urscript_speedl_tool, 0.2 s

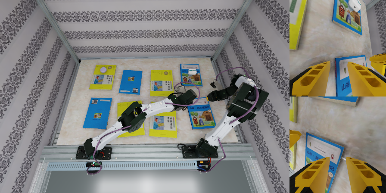R 435 809 436, -45 89 13, 86 39 32, 38. L 271 813 438, 45 69 56, 84 -54 -1, 39. Camera 848, -1 87 49, 100 1 0

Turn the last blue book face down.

speedl(in_tool([-0.007, 0.004, 0.034, 0.05, -0.01, 0.00]), a=5) # right
rq_move(153) # right
speedl(in_tool([-0.025, -0.031, 0.030, 0.01, -0.02, 0.01]), a=5) # left
rq_move(151) # left
